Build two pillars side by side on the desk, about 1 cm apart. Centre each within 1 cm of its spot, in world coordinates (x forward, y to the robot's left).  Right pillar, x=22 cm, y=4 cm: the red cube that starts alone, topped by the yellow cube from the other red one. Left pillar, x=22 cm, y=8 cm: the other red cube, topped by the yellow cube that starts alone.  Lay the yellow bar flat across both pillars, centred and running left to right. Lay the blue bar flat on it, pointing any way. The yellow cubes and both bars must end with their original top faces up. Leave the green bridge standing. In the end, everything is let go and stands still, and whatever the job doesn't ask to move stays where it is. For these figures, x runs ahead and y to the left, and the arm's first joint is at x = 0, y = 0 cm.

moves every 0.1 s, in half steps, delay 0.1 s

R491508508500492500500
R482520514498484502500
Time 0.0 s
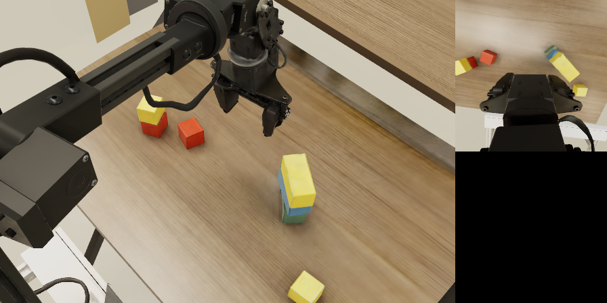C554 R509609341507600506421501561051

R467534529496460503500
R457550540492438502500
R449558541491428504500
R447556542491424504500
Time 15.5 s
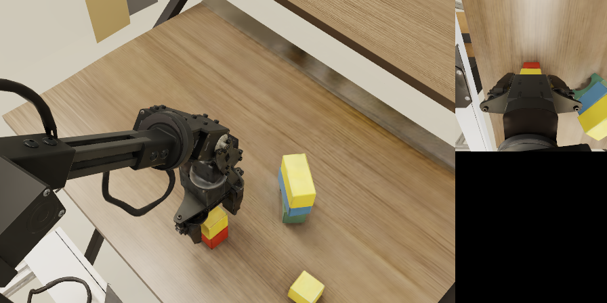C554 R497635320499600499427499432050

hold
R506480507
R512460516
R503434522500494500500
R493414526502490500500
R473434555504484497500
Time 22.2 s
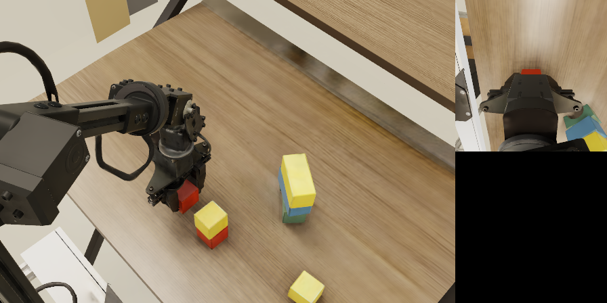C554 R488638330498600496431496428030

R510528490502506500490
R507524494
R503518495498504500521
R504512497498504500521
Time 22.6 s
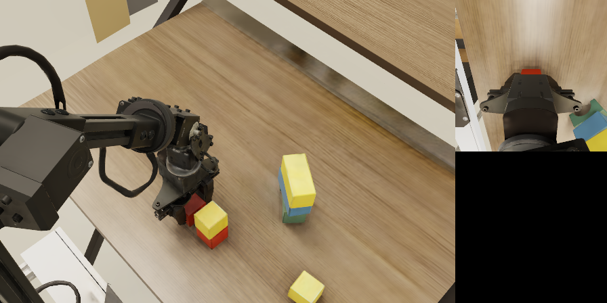C554 R490641328500600499428499431032

R504506497500502500516
R504506497
R504506499
R505506497
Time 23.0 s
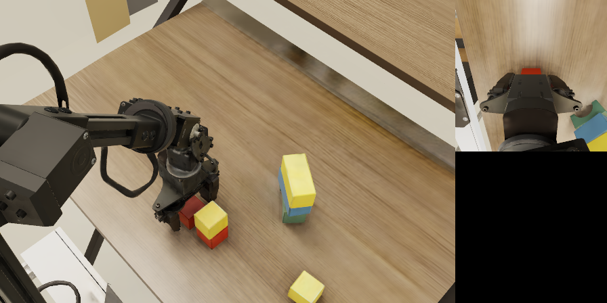C554 R490641328500600499428499431050

R504504497
hold
hold
hold
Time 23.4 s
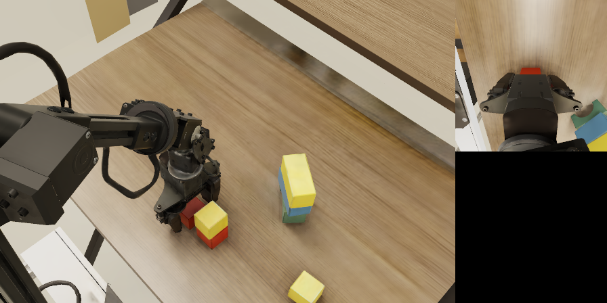C554 R490642328500600499428499431050

hold
R504480509
R510460518
R509418512
R508388507
R528392486508498498500
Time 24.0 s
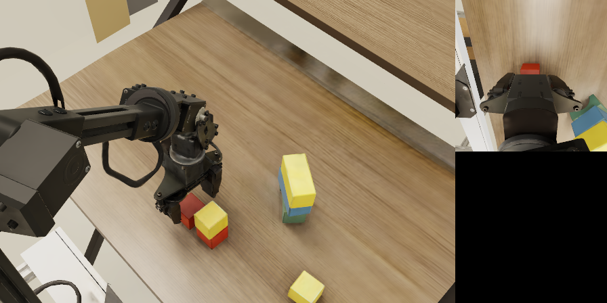C554 R490634328497600495427494432050

R550412465507496496500
R578450435505498497500
R597480418505496497500
R605510408502500498500
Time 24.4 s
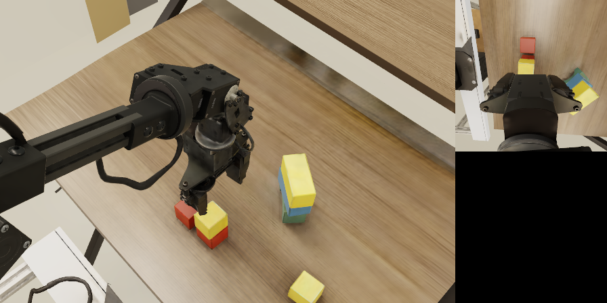C554 R501620320498600498432497427050

R604530409502500500500
R590544422502502500500
R576556433500504500500
R549548459
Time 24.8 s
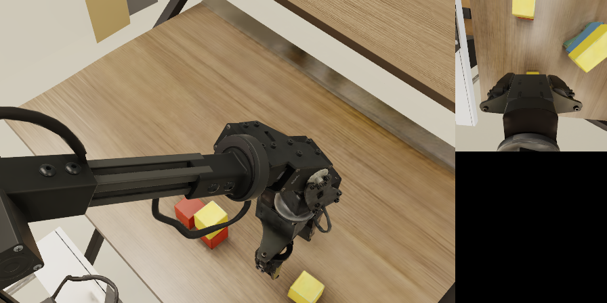C554 R520626304499600500435499424050

R526538478
R511520494
R504506497
hold
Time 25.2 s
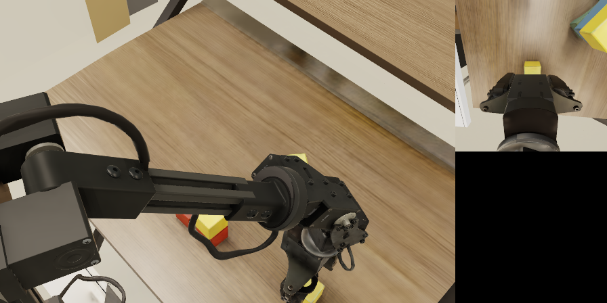C554 R525633300499600499434499425050

hold
R504498501
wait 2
R498510500
R496522499
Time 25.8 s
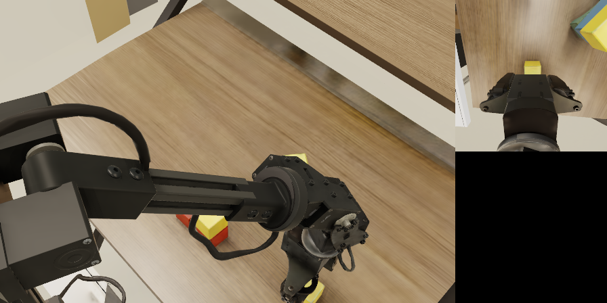C554 R525633300500600500434500425050

R496532499
R491542498
R494538499
R496530499
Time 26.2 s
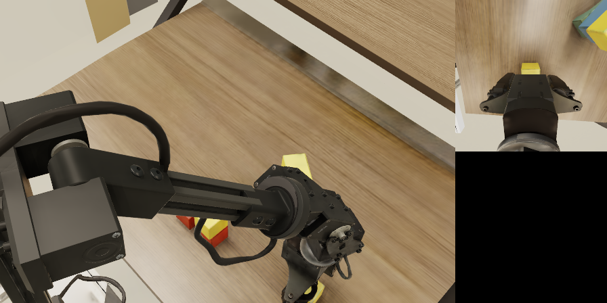C554 R526639300501600500434501424050

R498520500
R498514502
R496508503501500504460
R496502501500500502460
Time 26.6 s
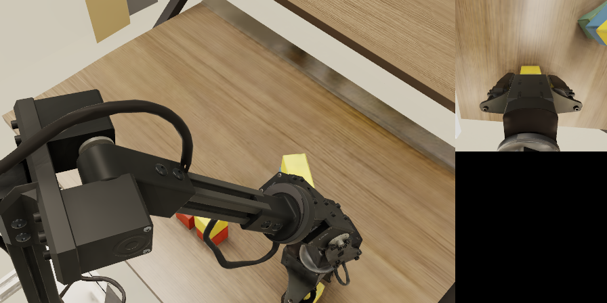C554 R526642300500600500435500424043

R498500500500500502474
R498500500500500502482
R498500500500500500482
R498500502500500500482
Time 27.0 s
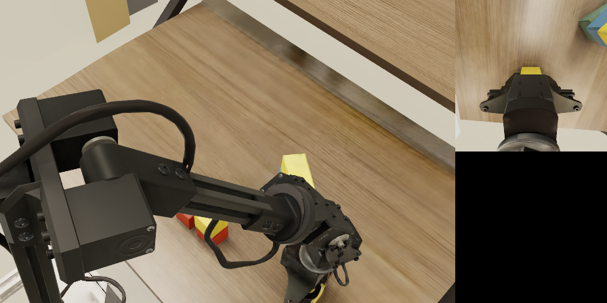C554 R526643300500600500435500424029

R507488503
R513476505
R509462504
R505454503
R498462500
R496468499
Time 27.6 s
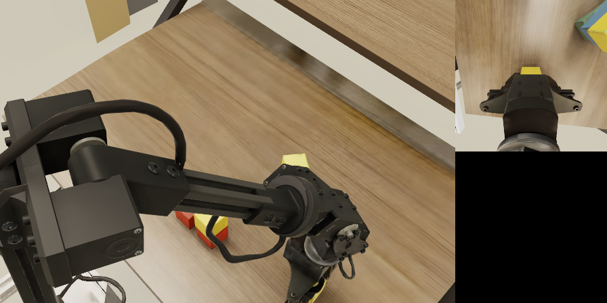C554 R526638300497600499435497424029

R498480498
R500488498
R500494498
R498494500
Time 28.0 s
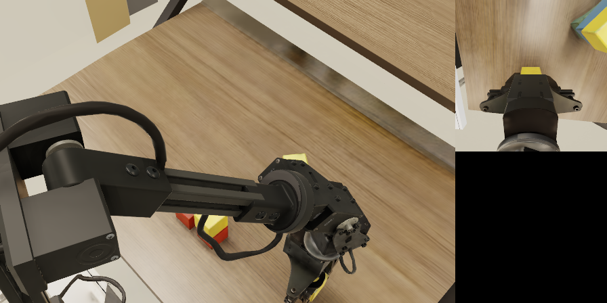C554 R526635300498600500435499424029

R500494500
R500494500
hold
hold
hold
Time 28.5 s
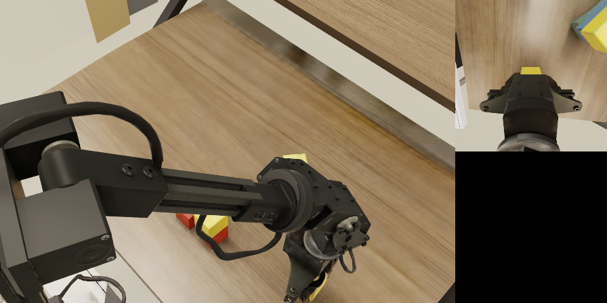C554 R525635300499600500435499424029

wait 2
R491486506
R482474512500502500490
R458460535500504500490
R434452555500504498490
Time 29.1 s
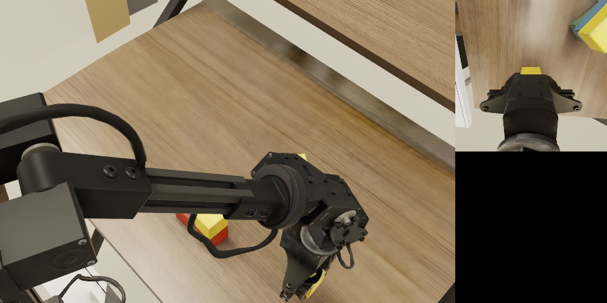C554 R523631301498600500432498426029

R415454571500500498490
R403462575498500498490
R398474579498498498490
R396484577498496498490
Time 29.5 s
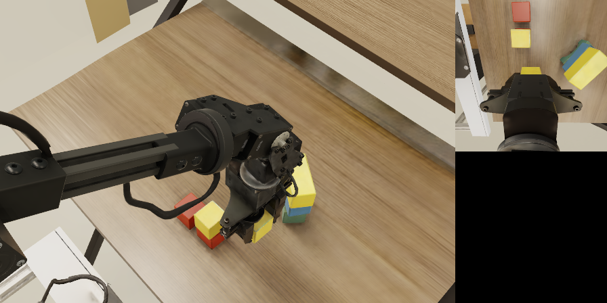C554 R507622315498600500426499432029

R412508566498496500490
R427530552498494500490
R455554530
R478570513
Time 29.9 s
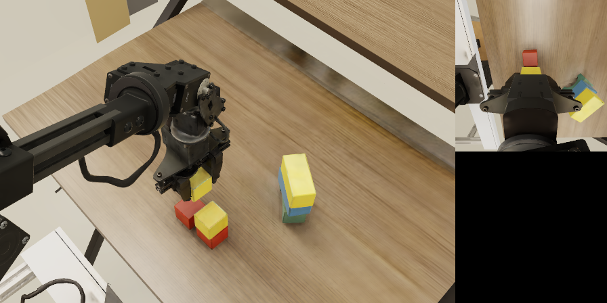C554 R492623326499600500426499433029

R492566500
R495552497
R496536499
R496526499
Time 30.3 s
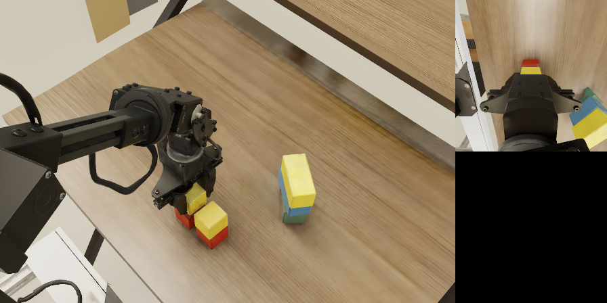C554 R490633327499600499427499432029

R496516501500500500523
R496510501500498500523
R498508500498500500517
R498506500
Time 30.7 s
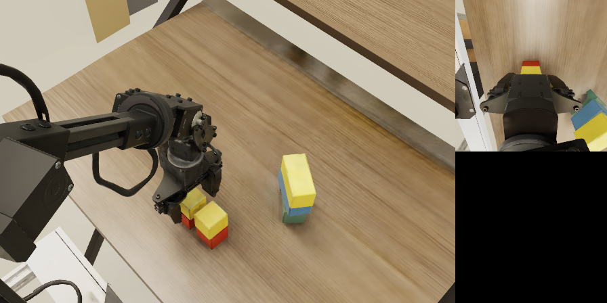C554 R490635327499600499427499432049

R496506501
R496508501
R498506500
hold
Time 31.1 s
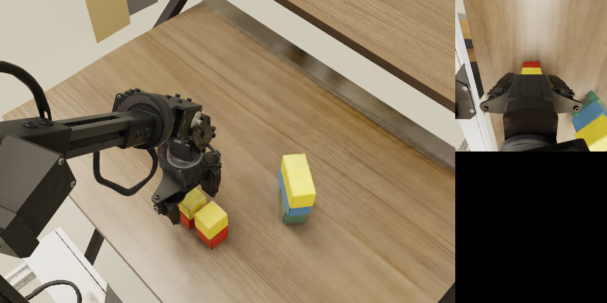C554 R490635327499600499427498432050

hold
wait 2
R504480507
R510460518
R511428514502506500500
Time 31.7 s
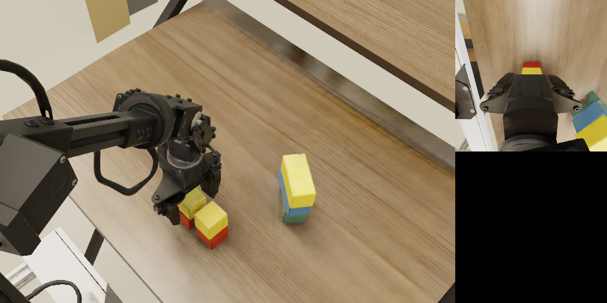C554 R490635327498600497427497432050

R514404507504512499500
R547414502505530497500
R580436504505546495500
R605468496502558498500
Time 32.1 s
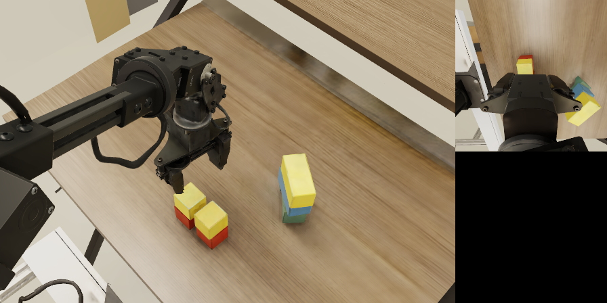C554 R495620330498600498419497442050

R615486494501562496500
R609504494498556498500
R601506493496546501500
R575502497496530501500
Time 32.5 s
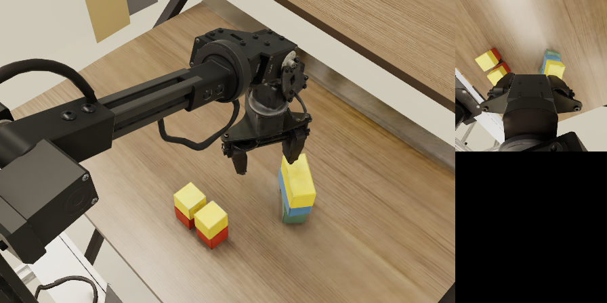C554 R515617331501600502403501477050

R554500493498518500500
R529498494498508500500
R513498493
R505496493
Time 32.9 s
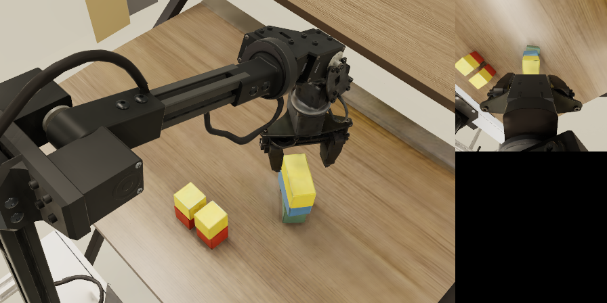C554 R523618331501600501401501487050

R505496493
R505496495
R505496495
R505496495
R501498496
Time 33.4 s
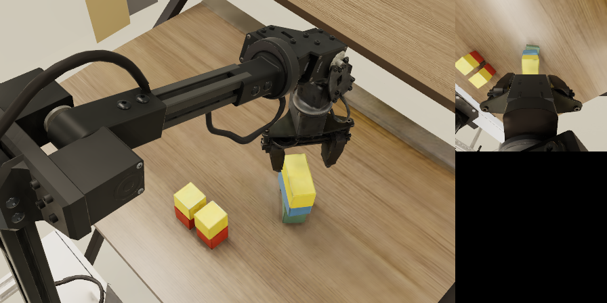C554 R524617331500600500401500488050

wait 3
R496514499
R491528498500500502500
R491538498
R491550498501500504500
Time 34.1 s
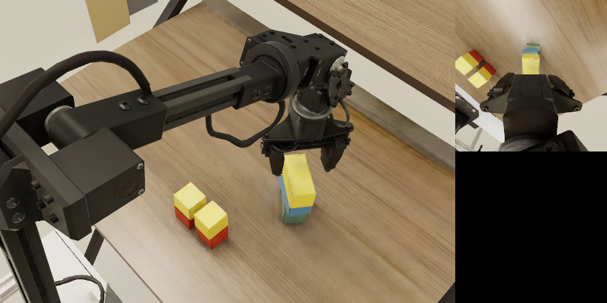C554 R524619330500600500401500488050

R494544499
R498534500
R498522502
R498516502
